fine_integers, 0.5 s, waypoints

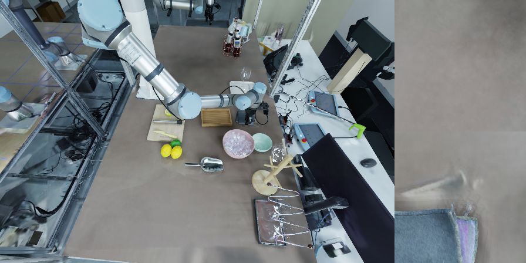R 740 -351 41, 0 0 -100, -5 -100 0, 39. L 430 841 186, -2 -4 -100, 48 -88 2, 88. Camera 427 -1132 991, -3 58 -82, 100 6 1
73981,-35103,4086,31366,-715,-65,3885,43049,84130,18622,30157,7701,-453,8760

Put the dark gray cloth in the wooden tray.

73903,-34986,2372,31363,-714,-32,3897,43050,84129,18623,30157,7701,-452,8760
